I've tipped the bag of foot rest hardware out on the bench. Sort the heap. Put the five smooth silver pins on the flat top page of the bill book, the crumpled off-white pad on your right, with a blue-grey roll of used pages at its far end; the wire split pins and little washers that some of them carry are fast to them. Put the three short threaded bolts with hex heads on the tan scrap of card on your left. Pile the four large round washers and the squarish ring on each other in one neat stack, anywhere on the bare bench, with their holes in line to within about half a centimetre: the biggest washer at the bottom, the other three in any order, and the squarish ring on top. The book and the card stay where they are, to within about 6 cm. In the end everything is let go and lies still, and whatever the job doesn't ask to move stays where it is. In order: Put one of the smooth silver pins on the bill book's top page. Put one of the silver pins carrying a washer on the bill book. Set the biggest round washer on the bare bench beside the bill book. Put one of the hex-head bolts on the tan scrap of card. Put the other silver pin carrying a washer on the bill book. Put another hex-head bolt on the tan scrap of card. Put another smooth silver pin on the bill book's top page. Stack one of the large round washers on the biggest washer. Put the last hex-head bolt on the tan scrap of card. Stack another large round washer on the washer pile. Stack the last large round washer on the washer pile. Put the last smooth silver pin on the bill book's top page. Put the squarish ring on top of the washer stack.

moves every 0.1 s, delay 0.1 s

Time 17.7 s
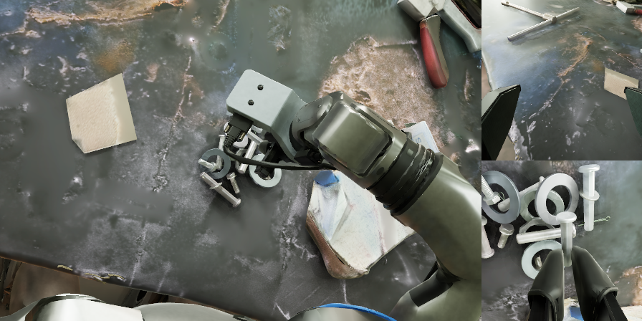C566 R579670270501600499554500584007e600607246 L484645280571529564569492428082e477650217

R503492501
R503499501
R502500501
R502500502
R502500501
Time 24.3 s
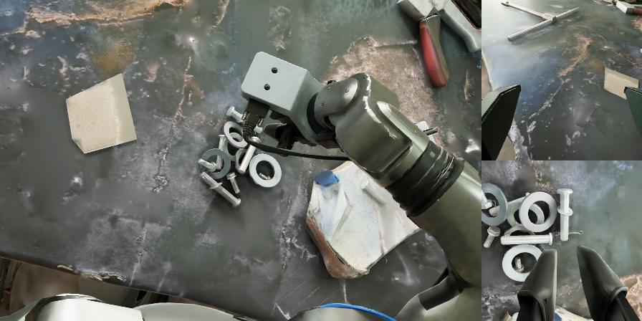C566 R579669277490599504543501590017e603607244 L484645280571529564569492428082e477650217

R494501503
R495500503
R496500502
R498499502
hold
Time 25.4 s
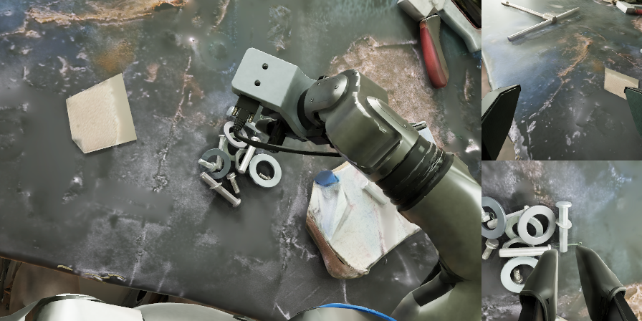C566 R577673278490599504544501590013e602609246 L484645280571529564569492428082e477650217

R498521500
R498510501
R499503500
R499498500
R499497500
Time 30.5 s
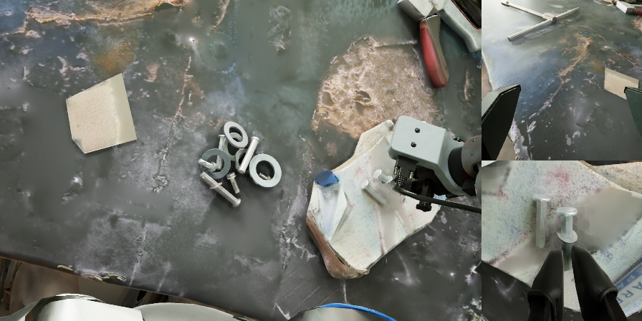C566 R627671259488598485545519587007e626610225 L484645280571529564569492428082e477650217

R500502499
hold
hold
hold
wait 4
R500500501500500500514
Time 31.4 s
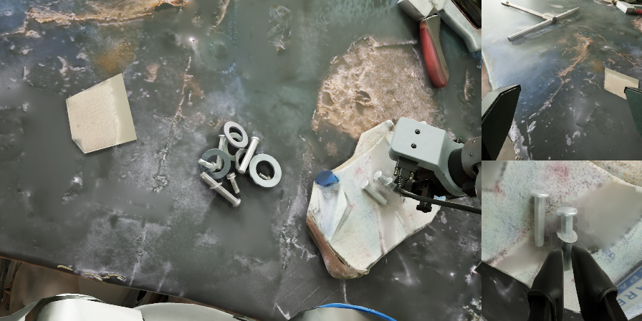C566 R627672259487598484545520587007e626611225 L484645280571529564569492428082e477650217

R500500501500500500508
R500500501500500500505
hold
hold
hold
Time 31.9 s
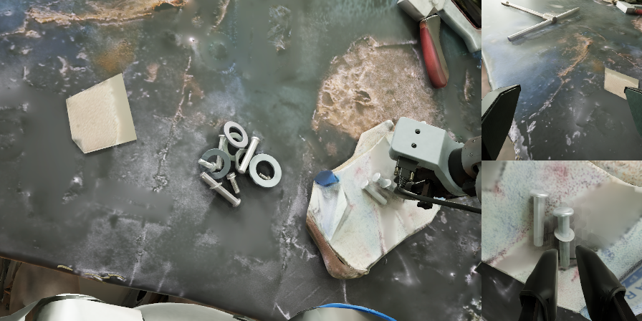C566 R627672259487598484545520587015e625610226 L484645280571529564569492428082e477650217

hold
R491488501500501499500
R482476502499502498500
R469478503498503497537
R463489503496505496537
R460496503496506496524
R460497504496506496506
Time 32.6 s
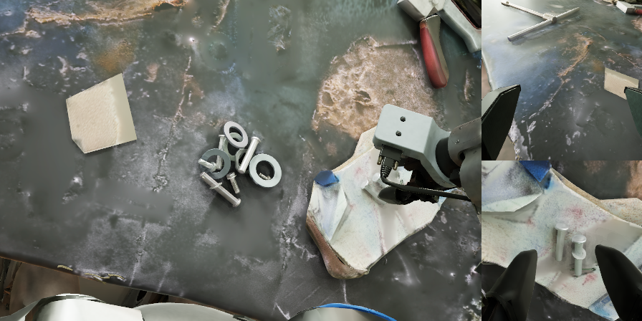C566 R615665261492598481548520585051e620606229 L484645280571529564569492428082e477650217

R460498504497506497500
R460499504497506497500
R460499504497507497500
R462499504497507496500
R466498504497507497500
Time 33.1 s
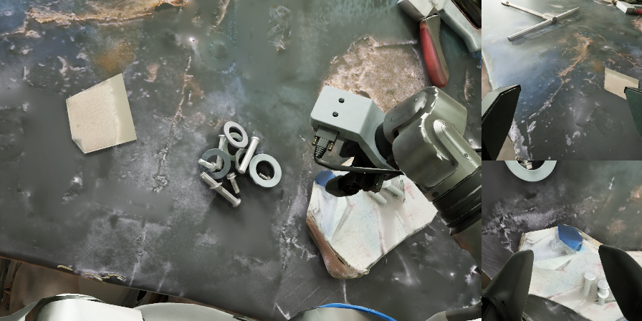C566 R596665262496597476554522581052e610604238 L484645280571529564569492428082e477650217

R476498503498506498500
R482501503499505498500
R486504503499504498500
R487506503499503498500
R490505503500503499500
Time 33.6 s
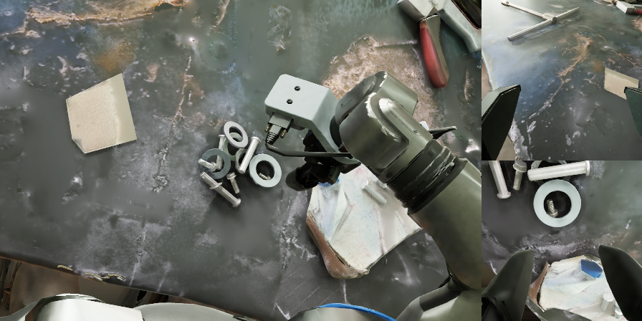C566 R586667263498596473558523578052e601605244 L484645280571529564569492428082e477650217

R492503502500503499500
R494502502500503499500e489498502
R495502502e489498502
R497502502
R498502502500502498500
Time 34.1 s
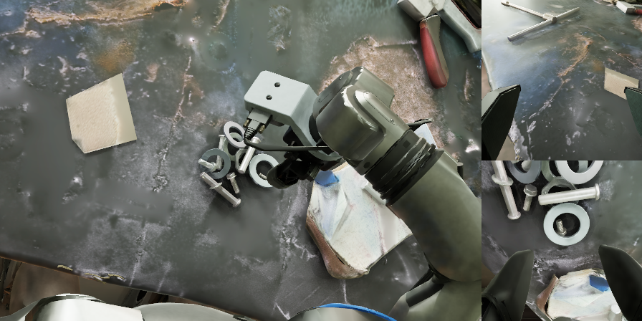C566 R582668263498596472560523576052e597606246 L484645280571529564569492428082e477650217

R498502502500502498500
R499502502500502498500
R502500501
R503500501
R503499501
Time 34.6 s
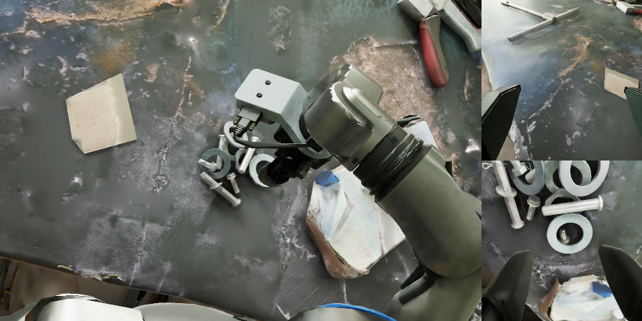C566 R580669264499596472560523576052e595607247 L484645280571529564569492428082e477650217

R503499501
R503499501
R503499501
R503499501
R502499501
hold
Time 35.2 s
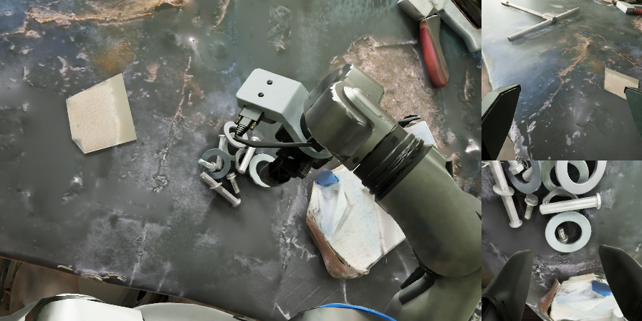C566 R581669264499596472561523576052e595607247 L484645280571529564569492428082e477650217

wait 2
R500510498
R500521496
R498524495
R497520495
R497511498
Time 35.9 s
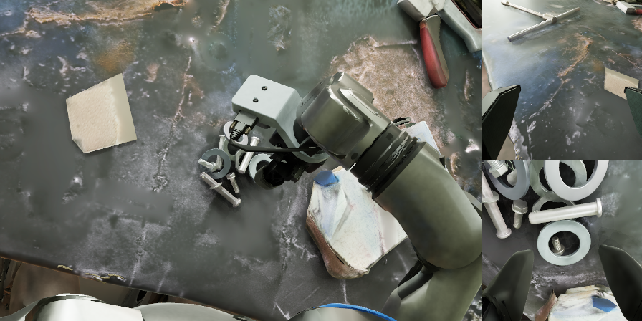C566 R582676263500596473562521575052e596610248 L484645280571529564569492428082e477650217

R497505497
R498501498e495496499
R498500498e494495499
R499500499499500500460
R498501498498500501460
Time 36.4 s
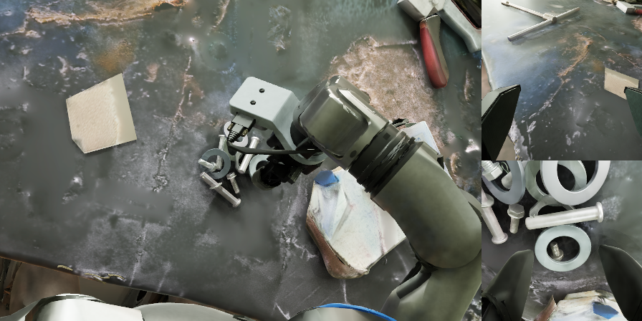C566 R582676263500596473563521575044e596610248 L484645280571529564569492428082e477650217

R498501499499499501460
R498501499499499500460
R498501499500499500460
R499495499
R499489499
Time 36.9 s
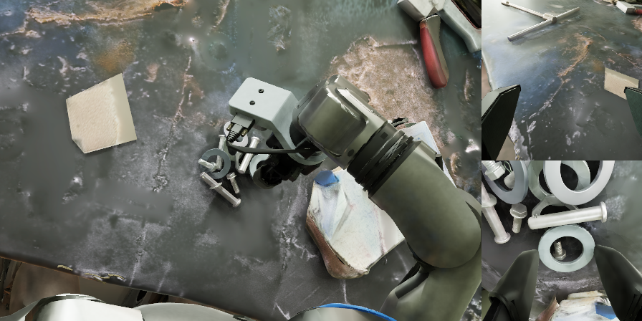C566 R581676263500596472563522575044e595608248 L484645280571529564569492428082e477650217

R499479500
R501474500
R502482500
R503492500
R503499500
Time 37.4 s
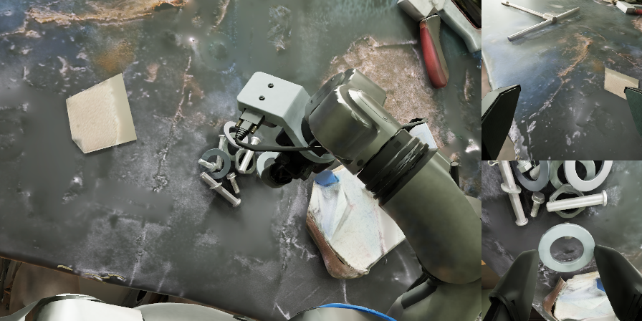C566 R580668262498596472562523575044e594604245 L484645280571529564569492428082e477650217

R503500501
R502500501
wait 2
R509500512506496499490
R516500523511493500490
R520504529514490500490
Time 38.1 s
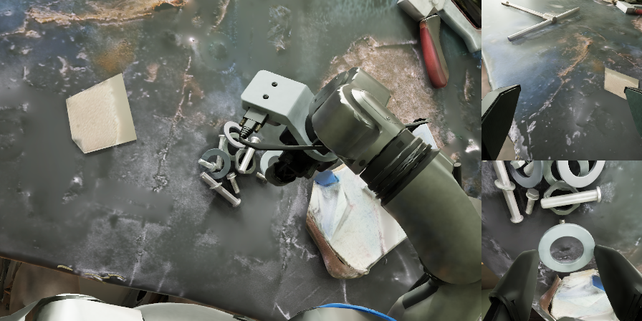C566 R583668266500597477560519578044e596605245 L484645280571529564569492428082e477650217

R518508527513490500490
R515510522511491500490
R510511516509493501490
R506513510507495501490
R502513506505496501490
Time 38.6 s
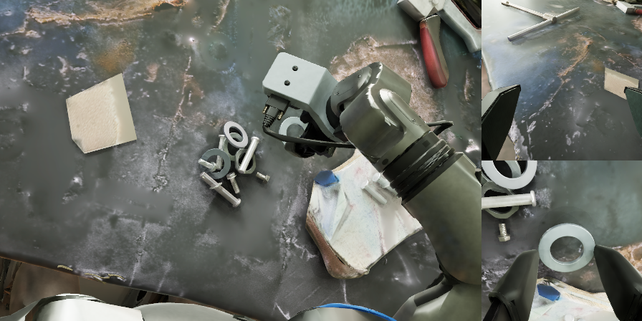C566 R590672275500600493551506586044e601606245 L484645280571529564569492428082e477650217

R499510504504496501490
R498508503503497501490
R498507502503498501490
R498507502503498501490
R498507502502498502490
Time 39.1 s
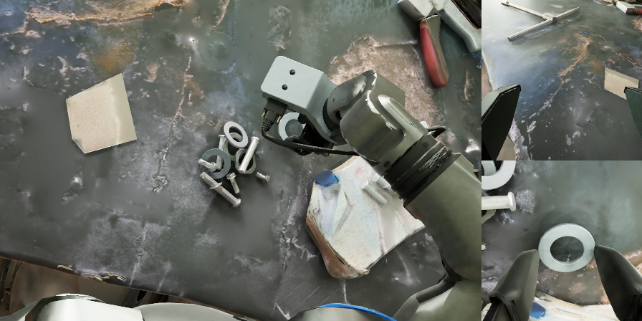C566 R592676277501600499548500588044e604608245 L484645280571529564569492428082e477650217

R497507502502498502490
R497505501501498502490
R496502500
R496501499
R496501499
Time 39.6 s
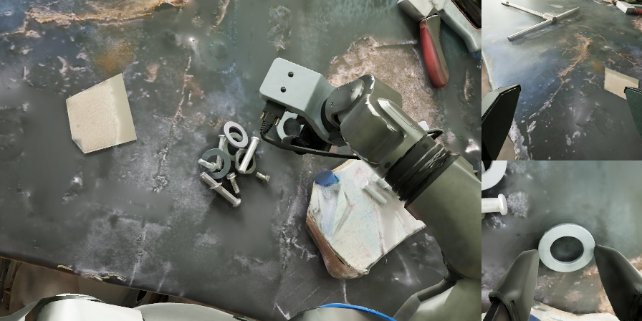C566 R592678277500600500547500588044e605609245 L484645280571529564569492428082e477650217

R496501499
R497501499
R497500499
R498500500
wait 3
R499501500
hold
R500501500500500500514
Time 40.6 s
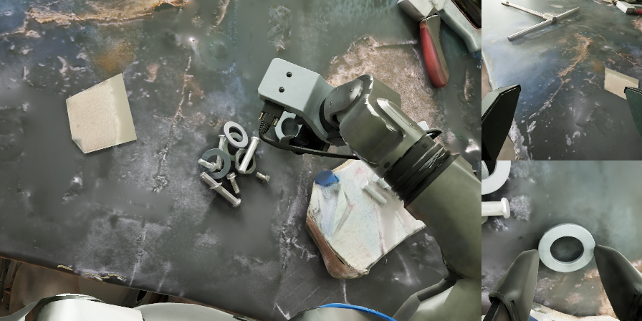C566 R591678277499600500546500589044e605609245 L484645280571529564569492428082e477650217

R500501500500500500508
R500501500500500500507
hold
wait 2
R497486495499500497500
R495473491497500494500
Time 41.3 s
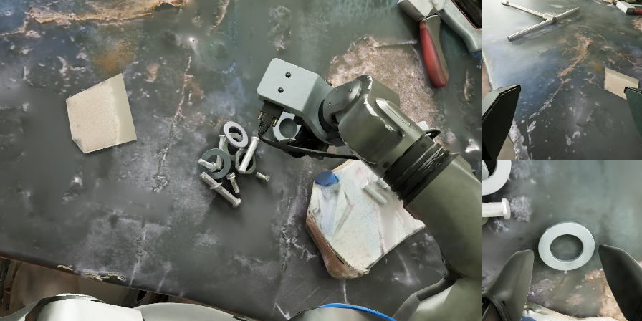C566 R591677277500600500546500589052e603608245 L484645280571529564569492428082e477650217

R490471480494501490467
R488480475493501488467
R488487473493502489480
R493491481495502492500
R495497485496502494500
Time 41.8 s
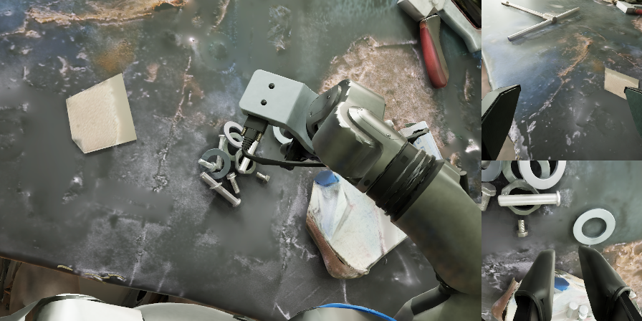C566 R585668269514599493545500589020e596602244 L484645280571529564569492428082e477650217

R495502487497501495500
R494503487497501495500
R496502488498501495500
R497502491498501496500
R498501492499501497500
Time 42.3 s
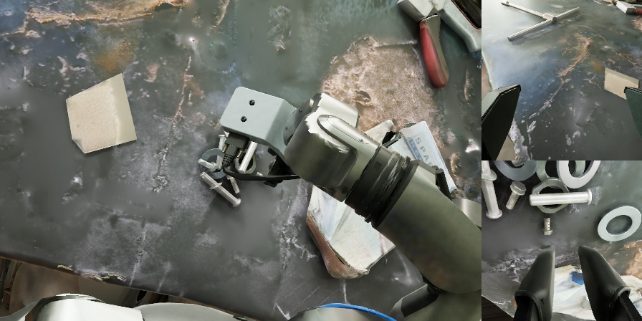C566 R583669264520597490546500589020e591602244 L484645280571529564569492428082e477650217

R498501493499501497500e490496498
R499501494499501497500e490495497
R499502494498501497500
R501502495498501498500
R501501497
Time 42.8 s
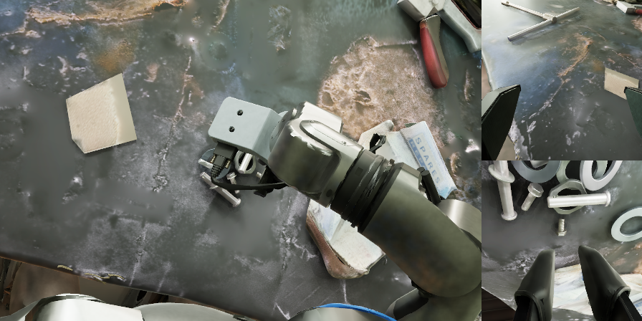C566 R581669261523597488546501589020e588601244 L484645280571529564569492428082e477650217

R503499499
R503499499
R504499500
R504500499
R503500500
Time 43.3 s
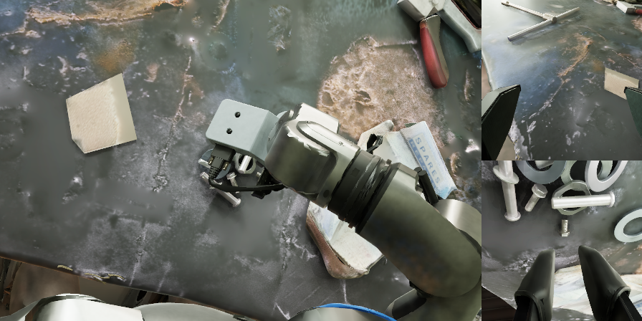C566 R581669261524596488546500589020e588601244 L484645280571529564569492428082e477650217

hold
hold
hold
hold
R502505499504498506500
R504510498507496513500
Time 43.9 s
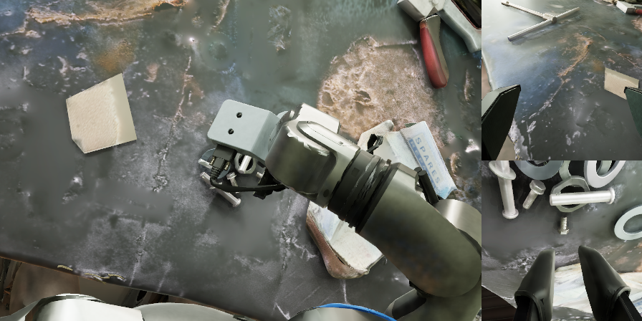C566 R583669262524597490546498589020e591601243 L484645280571529564569492428082e477650217

R500515495508493519500
R496518496508490520500
R493520497506492514500
R493522499503494507500
R494514501502496502500e505513507
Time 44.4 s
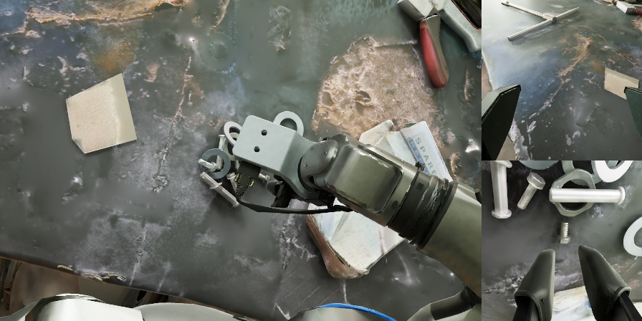C566 R584677261502600499541500591020e605603241 L484645280571529564569492428082e477650217

R496506500e504510505
R497499500
R497499500
R497499500500498501481
R497499499500498501481
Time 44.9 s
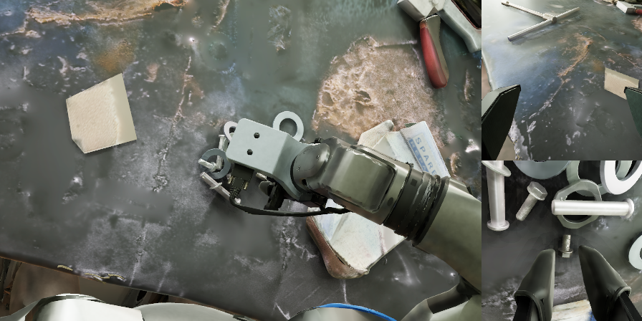C566 R583678261501600500540500592011e606605242 L484645280571529564569492428082e477650217

R497500500500499501490
R497500500500499500490
R498500500500499500490
R498494500
R499487499
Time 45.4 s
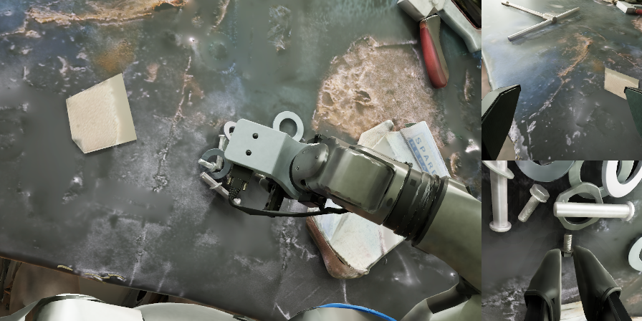C566 R582678261501600500539500592010e606605242 L484645280571529564569492428082e477650217

R500477500
R500471500
R501480500e502494494
R501490501e503500498
R501498501
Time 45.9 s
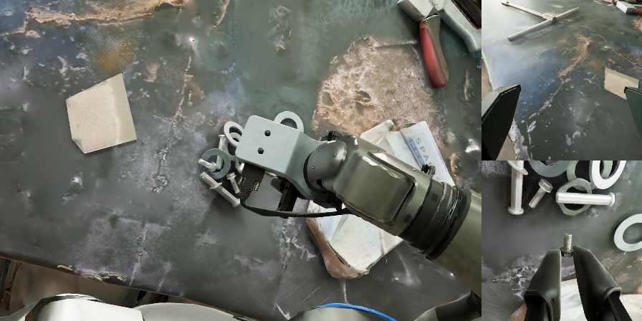C566 R582670260501600499539500592010e606601239 L484645280571529564569492428082e477650217

R500498502
hold
hold
hold
hold
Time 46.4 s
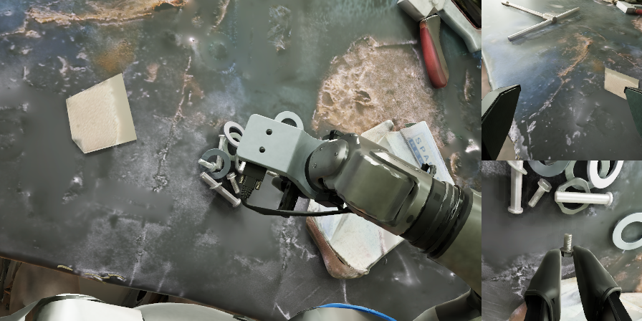C566 R582669261501600500539500592010e604602240 L484645280571529564569492428082e477650217

hold
R486500504500498500490
R471500508500496500491
R471500508500496501490
R469498509500497502490
R466498510500496502491
R459498511500494501491
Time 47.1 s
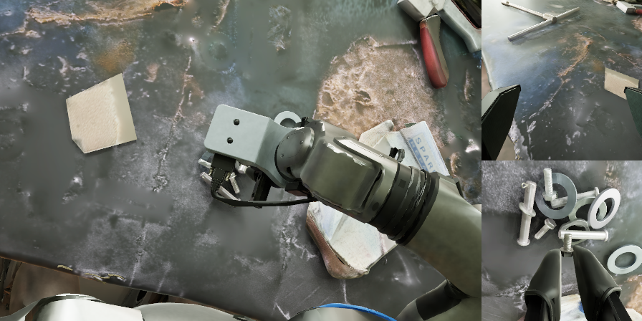C566 R570670263502600499532500595010e596603243 L484645280571529564569492428082e477650217

R473497509501497501491
R473497511502497501490
R469497512501496501491
R460498514501494500490
R474497513502497501491
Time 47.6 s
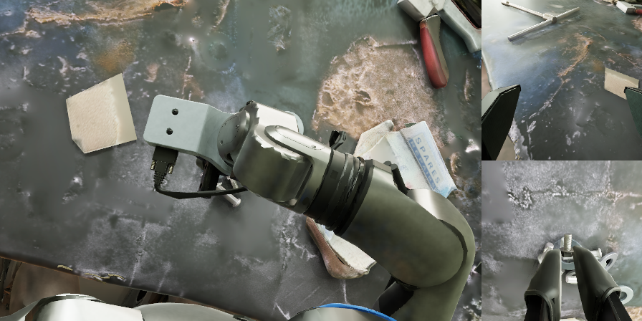C566 R555670266501600498524502597010e581605245 L484645280571529564569492428082e477650217

R476497513502497501491
R473498513502497501491
R467499515502495500491
R477497515502498500491
R485502514503499500491
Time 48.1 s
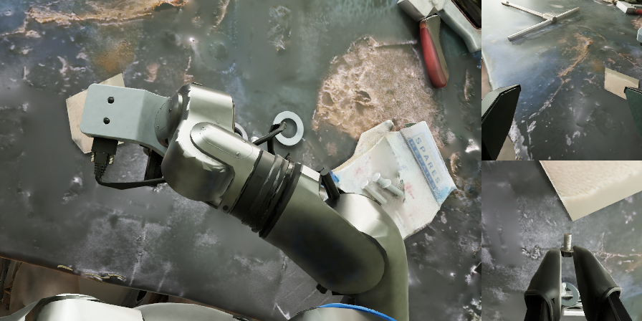C566 R542670269500600497517502599010e568610244 L484645280571529564569492428082e477650217

R490507512503499500491
R492511509
R495509509502499500491
R497507509
R498506508502499499490
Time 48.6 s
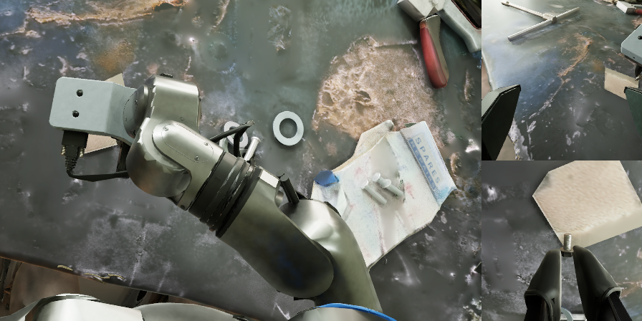C566 R537675271499600498515502599010e562616243 L484645280571529564569492428082e477650217

R498504507
R499503507
R500503507502500499491
R500503507
R501503507
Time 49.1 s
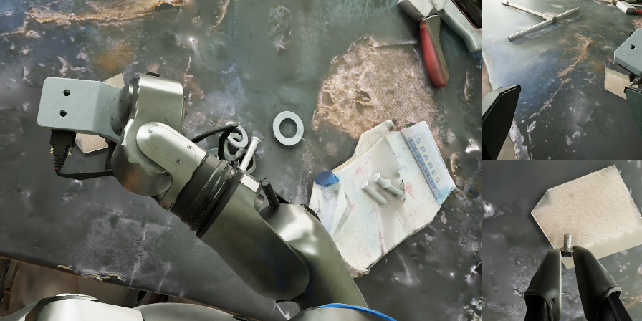C566 R535677272499600498513502599010e559620242 L484645280571529564569492428082e477650217

R502501506
R504499506
R504499505
R504499505
R504499505
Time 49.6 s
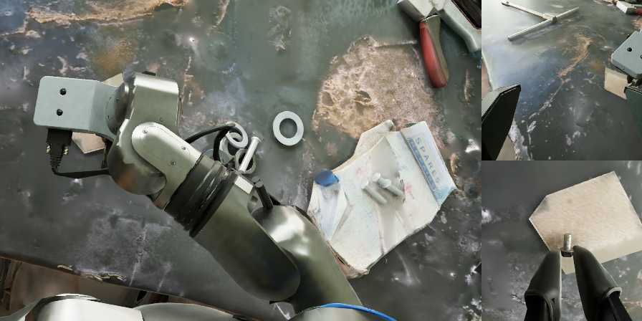C566 R535678272500600499513501599010e559621242 L484645280571529564569492428082e477650217

R503499504
R502499503
R501499502
hold
hold
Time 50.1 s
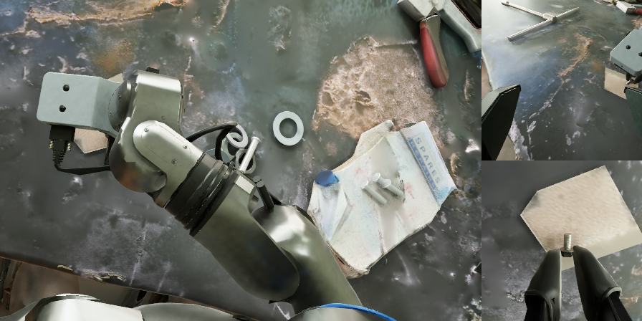C566 R535677273500600500514500599010e559621242 L484645280571529564569492428082e477650217

hold
R500501500500499500514
R500501500500499500508
R500500499500499500506
hold
hold
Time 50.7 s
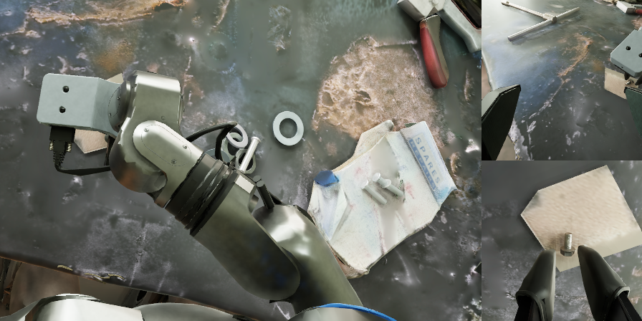C566 R536678273501600500513500599018e559620242 L484645280571529564569492428082e477650217

hold
hold
R503490498500497500500
R506480497500493499500
R510477493500486498540
R512483488499480496540
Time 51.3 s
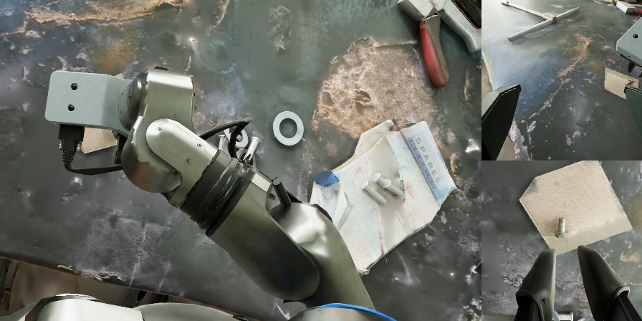C566 R538671274502600502507498600031e563614242 L484645280571529564569492428082e477650217

R516489485499478496536
R517494483499477495517
R519499483500477495506
R519501483501476495500
R520502484501476496500
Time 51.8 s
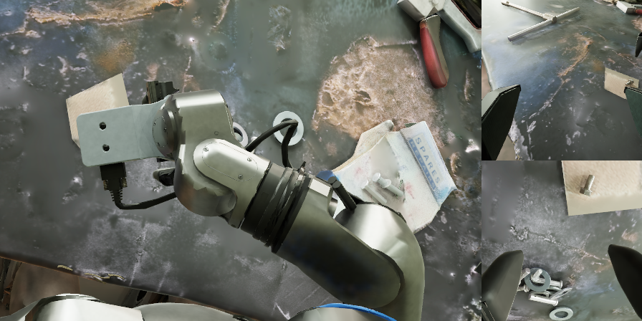C566 R548667269507600504476498597067e573603242 L484645280571529564569492428082e477650217

R520502484501476496500
R520503484502476496500
R520502484502476496500
R521503484502476496500
R521502485502476496500
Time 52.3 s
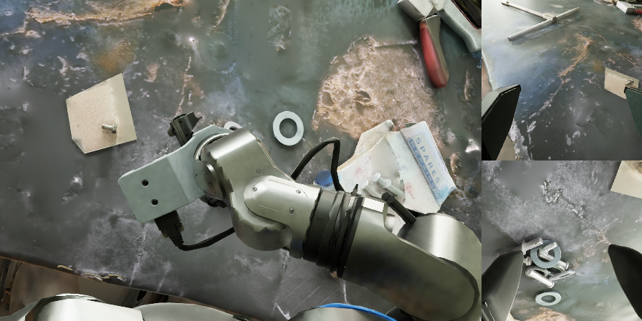C566 R558667264509599510447496585067e583596239 L484645280571529564569492428082e477650217

R519503486503478496500
R516503487503480497500
R513504489502483497500
R510505491501486498500
R508505493501489498500
